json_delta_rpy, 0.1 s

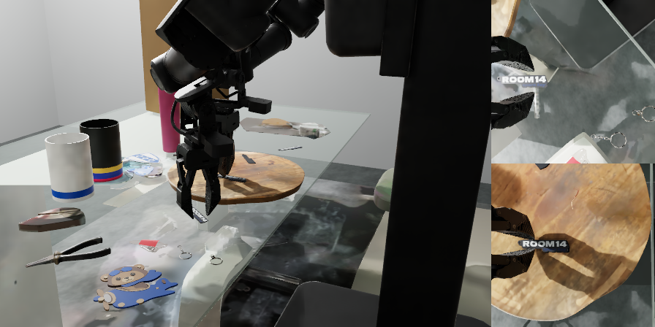R 283 57 37, 0 0 -100, 1 100 0, 16. L 243 269 12, 1 0 -100, 60 80 0, 35. Camera -255 1147 481, 38 -87 -33, -92 -40 1

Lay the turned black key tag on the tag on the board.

{"right": {"position": {"x": 0.5, "y": 0.3, "z": -0.5}, "grip": 0.32}, "left": {"grip": 0.14}}
